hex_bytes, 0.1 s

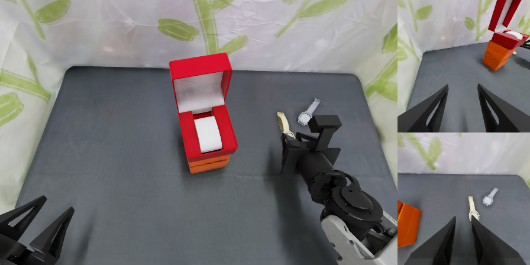R 223 452 176, -3 56 83, 100 2 3, 31. L -252 383 15, 32 40 86, 94 0 -35, 57. Base. Camera 552, 0 92 39, 100 -1 0

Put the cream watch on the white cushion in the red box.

7AA87E84D82980A7CC6148008008008008008005B5800800800
